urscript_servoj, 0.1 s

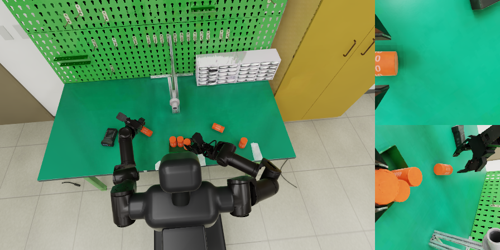R joints -27 -49 58 -114 -52 26 -10, 456 -48 129, 60 62 -50, 72 -70 0, 46. L joints -36 10 5 -60 79 40 65, 631 286 79, 44 5 -90, 75 -57 34, 66. Camera -185 -33 1394, 53 -2 -85, -7 -100 -3
servoj([-0.4649, -0.8596, 1.0136, -1.9923, -0.9072, 0.4479, -0.1750]) # right
rq_move(144) # right
servoj([-0.6333, 0.1692, 0.0795, -1.0493, 1.3794, 0.7042, 1.1289]) # left
rq_move(98) # left

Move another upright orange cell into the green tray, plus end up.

servoj([-0.4781, -0.8500, 1.0105, -1.9705, -0.9071, 0.4486, -0.1618]) # right
rq_move(184) # right
servoj([-0.6386, 0.1683, 0.0713, -1.0297, 1.3699, 0.6956, 1.1124]) # left
